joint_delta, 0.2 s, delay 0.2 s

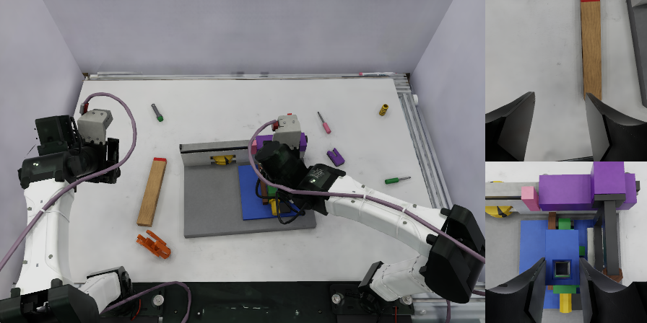R joints 52 80 60 -24 37 32, 294 -75 182, 83 8 -55, 8 -100 -3, 32. L joints 13 64 63 -51 14 18, 269 338 202, 63 -10 -77, -17 -99 -1, 54. Camera -168 9 954, 52 0 -86, -1 -100 0

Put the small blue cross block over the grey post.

R500503476529498498468 L500500500500500500501
